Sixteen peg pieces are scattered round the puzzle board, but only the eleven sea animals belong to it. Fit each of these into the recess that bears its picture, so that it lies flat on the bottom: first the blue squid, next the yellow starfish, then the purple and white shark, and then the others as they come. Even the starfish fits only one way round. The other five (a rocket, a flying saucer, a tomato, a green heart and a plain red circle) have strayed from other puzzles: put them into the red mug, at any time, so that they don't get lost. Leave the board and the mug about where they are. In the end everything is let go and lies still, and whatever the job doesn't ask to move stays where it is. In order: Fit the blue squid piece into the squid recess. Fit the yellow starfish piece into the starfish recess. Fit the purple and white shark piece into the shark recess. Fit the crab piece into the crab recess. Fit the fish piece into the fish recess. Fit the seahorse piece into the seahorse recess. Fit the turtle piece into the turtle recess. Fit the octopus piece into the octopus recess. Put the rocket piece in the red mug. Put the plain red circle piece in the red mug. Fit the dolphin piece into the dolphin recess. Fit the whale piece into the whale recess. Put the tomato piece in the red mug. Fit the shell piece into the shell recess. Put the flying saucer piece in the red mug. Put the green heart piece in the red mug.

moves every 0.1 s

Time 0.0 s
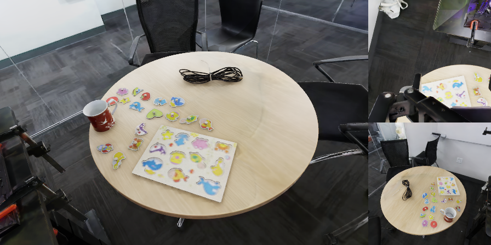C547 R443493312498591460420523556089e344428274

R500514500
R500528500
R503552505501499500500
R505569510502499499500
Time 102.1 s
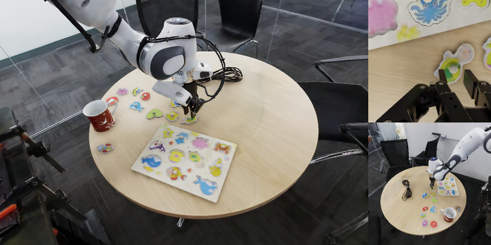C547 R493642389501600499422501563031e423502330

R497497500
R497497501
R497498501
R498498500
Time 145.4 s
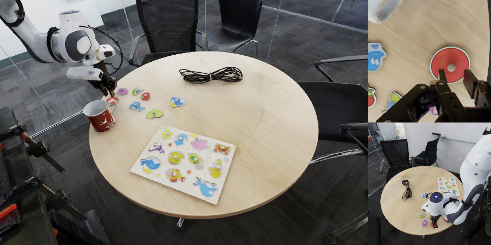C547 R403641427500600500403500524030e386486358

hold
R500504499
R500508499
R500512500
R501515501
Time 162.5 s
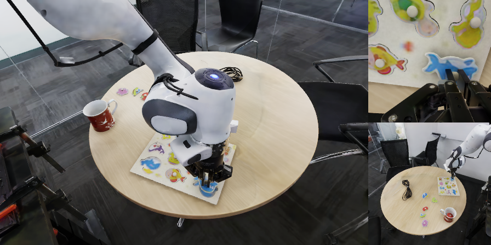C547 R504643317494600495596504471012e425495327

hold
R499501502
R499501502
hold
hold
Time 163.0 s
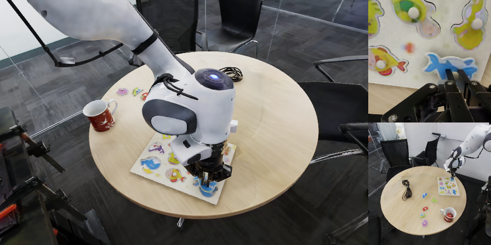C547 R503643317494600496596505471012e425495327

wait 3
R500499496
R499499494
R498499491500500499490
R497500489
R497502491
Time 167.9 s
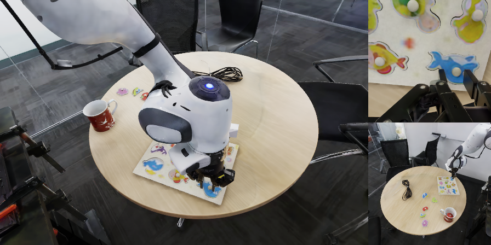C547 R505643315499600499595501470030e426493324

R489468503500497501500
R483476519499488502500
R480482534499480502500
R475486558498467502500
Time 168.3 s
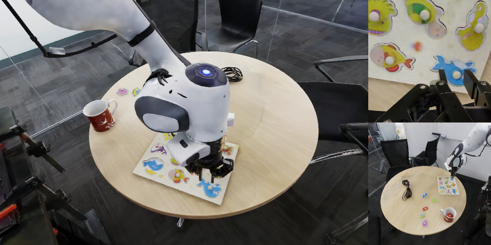C547 R504639321499600500598501483030e424489325

R473487576498457501500
R472487586499450500500
R472487589499447500500
R473487587499446500500
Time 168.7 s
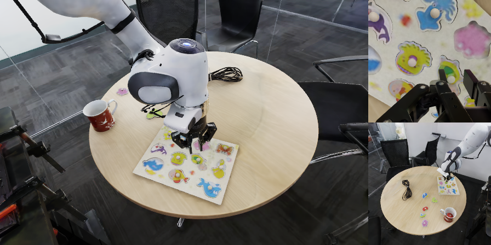C547 R496638348499600500595501532030e419488333

R477488586499446500500
R480489586499446500500
R482491586499446499500
R483497586498445500500
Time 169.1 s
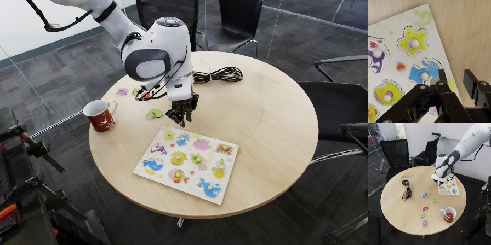C547 R488636376500600502564498577030e414489339

R482504585498445500500
R483512585497445501500
R484517585497446500500
R488519576496452500500
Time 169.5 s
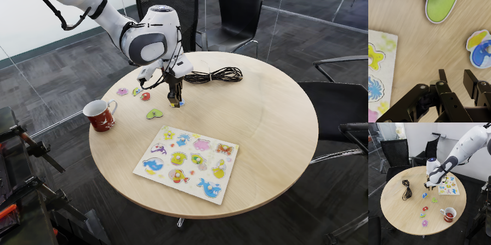C547 R481637403499600503514497599030e411496344

R491519567496458499500
R496516544496470499500
R500513526496481499500
R503509511496489499500
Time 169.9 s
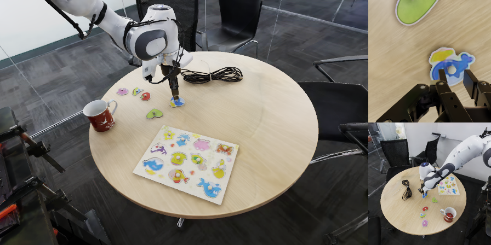C547 R479641417499600503485497599030e410507346

R503505503496494500500
R501502500496496500500
R500500498496497500500
R499499498496498500500
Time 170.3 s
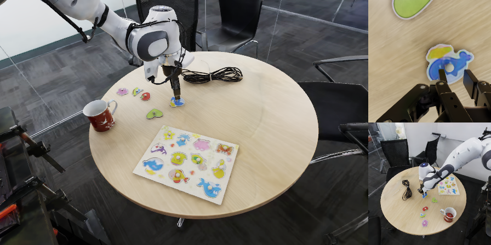C547 R480642418500600503482497598030e410510346

R498499498496498500500
R498500498496499500500
R498500499497499500500
hold
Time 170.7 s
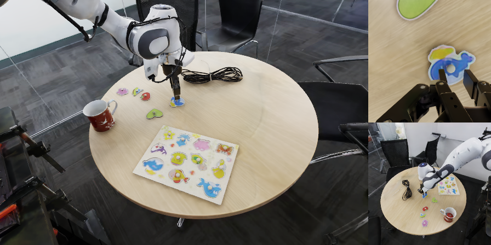C547 R479641418499600501480499598030e410511346

hold
hold
hold
hold
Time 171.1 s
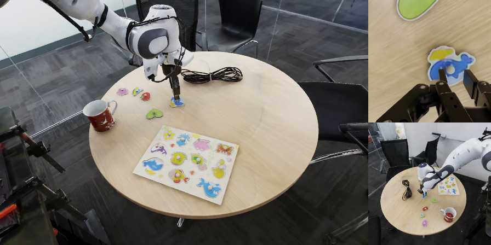C547 R479642418499600500480500598030e409511346

hold
hold
hold
hold
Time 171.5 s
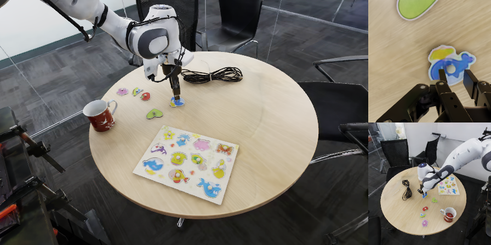C547 R479642418500600499481500598030e409511346

hold
R500504500
R500508500
R500512500
R501516500
R501515501
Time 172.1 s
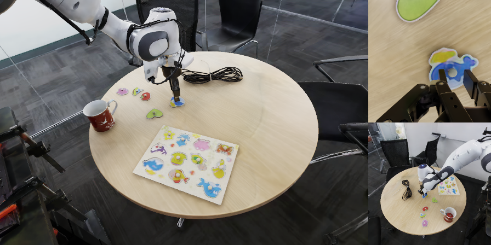C547 R479644417499600499481501598030e409513346

R502513501
R502509501
R503505501
R503502501
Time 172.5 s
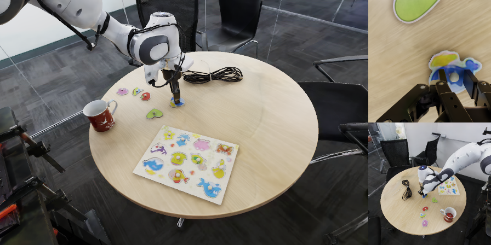C547 R479647417500600499480501598030e409516346

R503501501
R502501501
R502502500
R501502500
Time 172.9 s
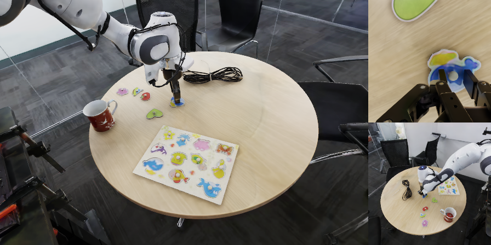C547 R479647418500600499480501598030e409517346

hold
R501501500500500500470
R501500500500500500470
R500499500500500500473
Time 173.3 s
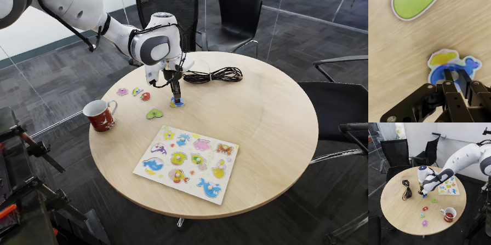C547 R479647418500600499481501598014e409518346

R500500500500500500484
R499496500500500500487
R499491500500500500487
R499475498500500500487
R498459496
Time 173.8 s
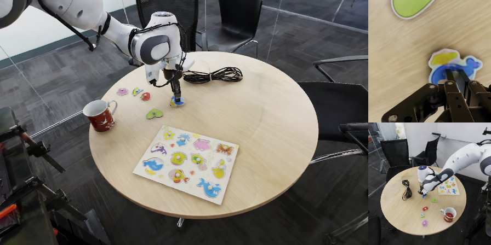C547 R480647418500600500481500598013e409518346

R493451479500496501490
R486449460500493502490
R476461433499487502490
R466473412500483503490
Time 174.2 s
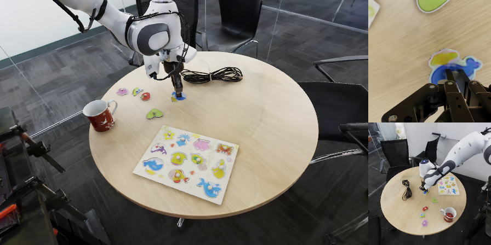C547 R482636410501600499475501597013e411502344

R457483400500480504490
R450487394500478505490
R448490394500478504490
R448490397501477504490
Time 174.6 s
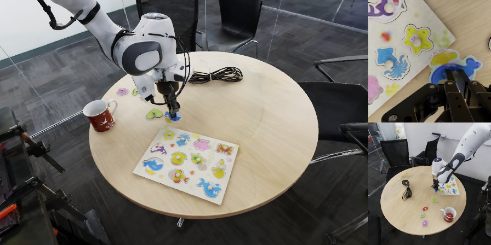C547 R476638381498600497458502591013e416486335

R449494400501477503490
R451497402502477503490
R455500410502479502490
R459501417502480502490
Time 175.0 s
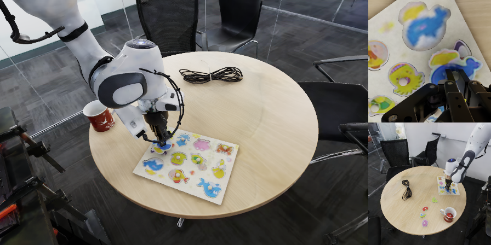C547 R467642352495600495441501580013e421479325

R466500440502484501490
R473498460502488501490
R478496479502492500490
R485493493502495499490
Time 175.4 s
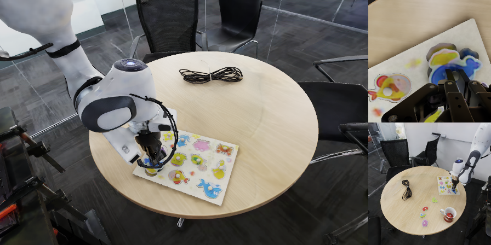C547 R462645339494600494434500575013e424479319

R489492499502496499490
R491491500502496499490
R492491500502497499490
R492491500502497499490
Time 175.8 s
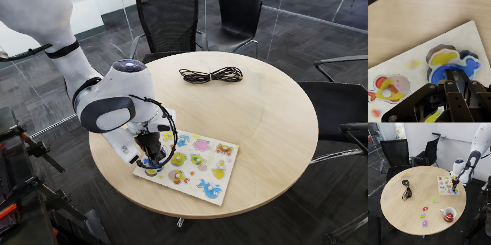C547 R461645338494600494433500574013e424478319

R492491500502497499490
R492491499502498499490
R492491498
R495493498
